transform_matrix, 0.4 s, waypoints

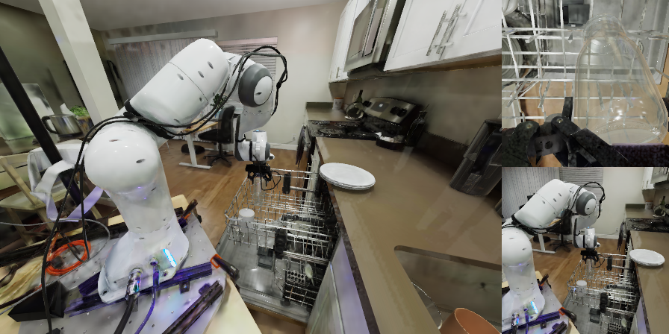R 564 234 -190, 5 2 -100, -64 77 -1, 77. Camera 28 -415 357, 52 72 -45, 81 -59 0
matrix: -0.767 -0.640 0.046 0.564 -0.640 0.768 0.019 0.234 -0.047 -0.014 -0.999 -0.190; gripper: 0.077

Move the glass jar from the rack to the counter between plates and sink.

matrix: -0.773 -0.632 0.054 0.568 -0.632 0.775 0.012 0.238 -0.050 -0.025 -0.998 -0.149; gripper: 0.038
